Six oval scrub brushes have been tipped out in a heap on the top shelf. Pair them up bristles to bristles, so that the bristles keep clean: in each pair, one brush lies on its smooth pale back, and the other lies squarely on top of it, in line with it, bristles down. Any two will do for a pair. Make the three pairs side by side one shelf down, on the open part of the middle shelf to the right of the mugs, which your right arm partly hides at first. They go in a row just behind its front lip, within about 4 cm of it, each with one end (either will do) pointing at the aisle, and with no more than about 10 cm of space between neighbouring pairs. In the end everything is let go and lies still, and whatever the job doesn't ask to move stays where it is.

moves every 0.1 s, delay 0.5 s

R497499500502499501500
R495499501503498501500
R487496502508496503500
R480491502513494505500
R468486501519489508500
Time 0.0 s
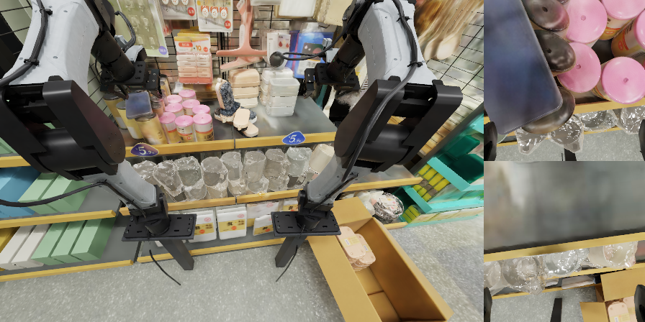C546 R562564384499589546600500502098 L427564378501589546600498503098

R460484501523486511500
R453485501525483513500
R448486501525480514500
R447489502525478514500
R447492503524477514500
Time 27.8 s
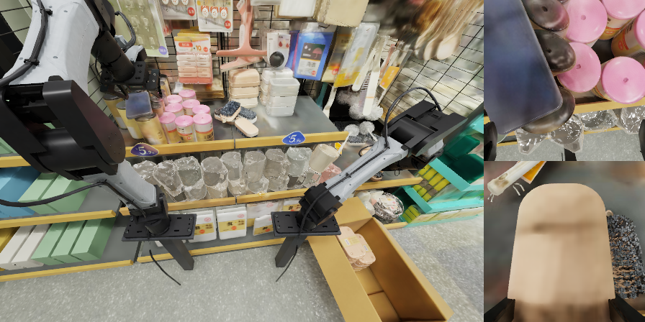C546 R657650391497575566599496510051 L427564378501589546600498503098

R503491506505498499490
R503491506505498499490
R503491506505498500490
R502492506504498500490
R502492506504498500490
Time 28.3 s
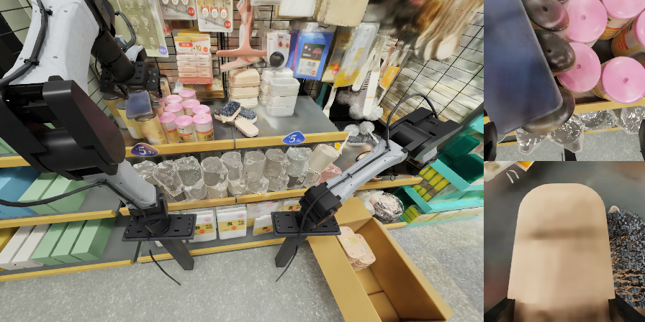C546 R657654391496574568599494512051 L427564378501589546600498503098

R501493506504498500490
R500493506504498500490
R500493506504498500490
R500493506504498500490
R500493506504498500490
R500493506504498501490
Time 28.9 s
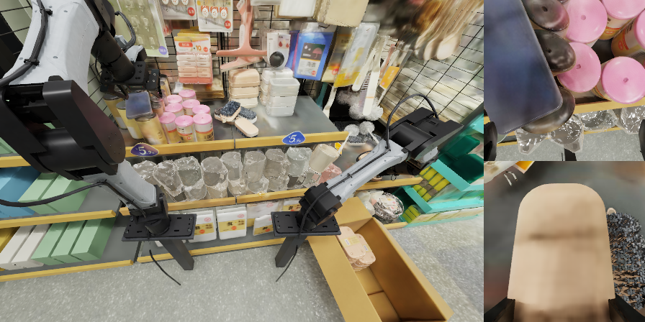C546 R658654392496573568599493512051 L427564378501589546600498503098

R501494505503499500490
R500496503
R499498502
R499498502
R499498502
R499498502
R499498502
R499498502
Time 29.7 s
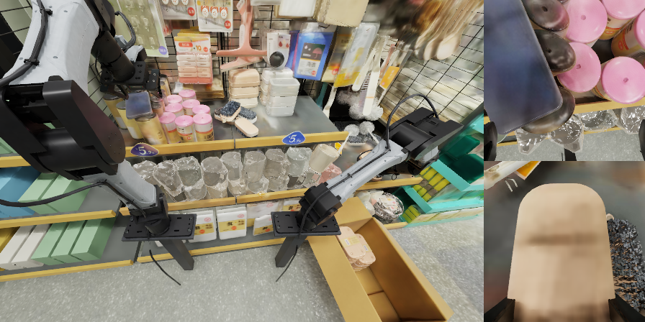C546 R658653392496572570599493513051 L427564378501589546600498503098

R499498501
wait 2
R508499504
R516500508501499500490
R530502514
R538505517501499501490
R541511518
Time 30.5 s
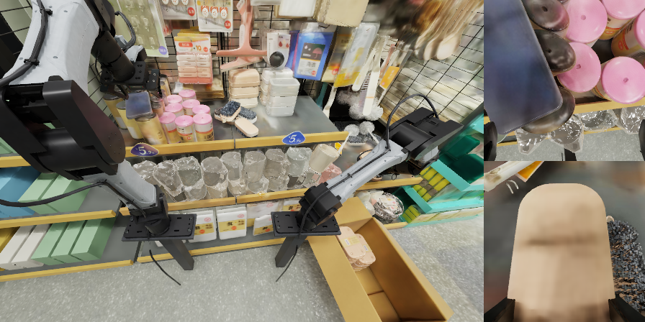C546 R658652393496571570599493513051 L427564378501589546600498503098

R540515517502500500490
R525522509
R512528503
R503524498
R503516498
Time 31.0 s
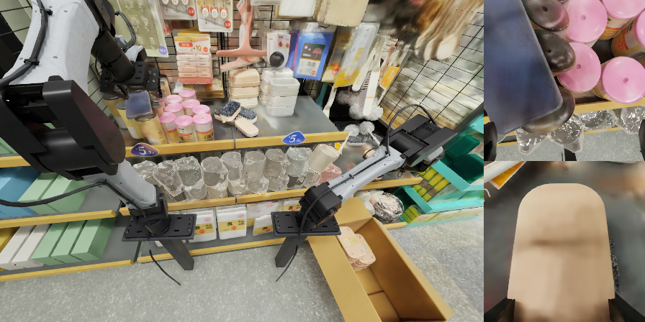C546 R670653399494570571599494514051 L427564378501589546600498503098

R504506499
R505500499
R504499499
R503500498
R503500498
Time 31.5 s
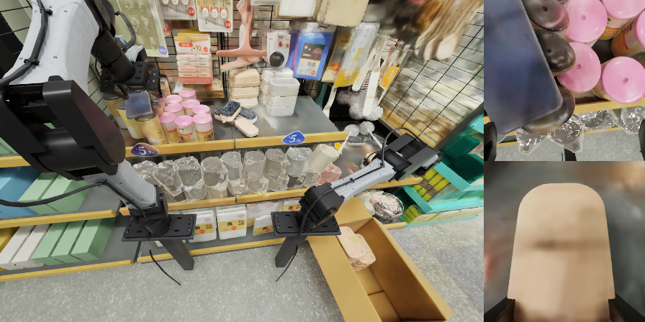C546 R675664401493570571599495514051 L427564378501589546600498503098

R502501498
R502501498
R502500498
R502501498
R502501498
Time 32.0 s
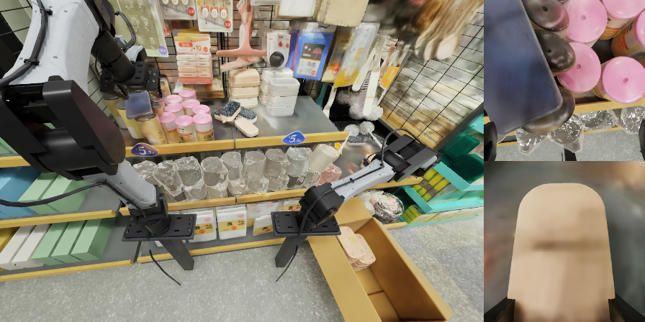C546 R676663402494569572599494514051 L427564378501589546600498503098

R502501498
R502501498
R502501498
R502501498500500500529
R502501498500500500529
R502501498500500500523
R501504496
R500505496
R500506495
R505485496500501498500
R510464496501501495500
R508453490501501495500
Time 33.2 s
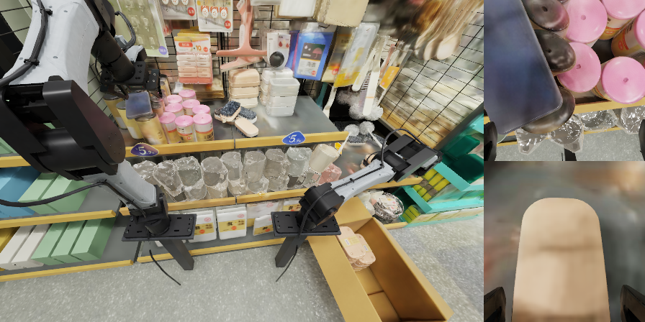C546 R676662402494568573599493514079 L427564378501589546600498503098

R507443485501501495500
R502431478500501495500
R496427474500501496500
R480425471498502498500
R468425471498503499500
R455429474497505501500
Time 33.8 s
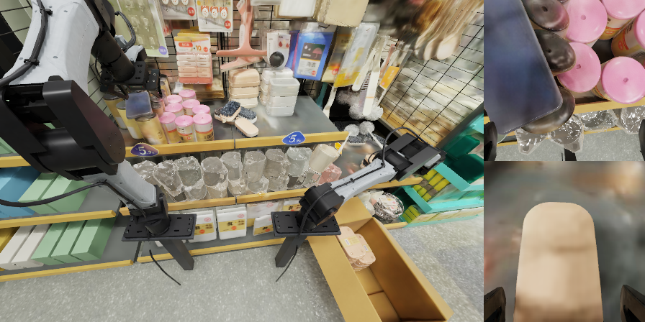C546 R677656400495568573599492514079 L427564378501589546600498503098

R449434476496507501500
R443443482493510503505
R439451487491512504505
R435457495490514505500
R430462501489515506500
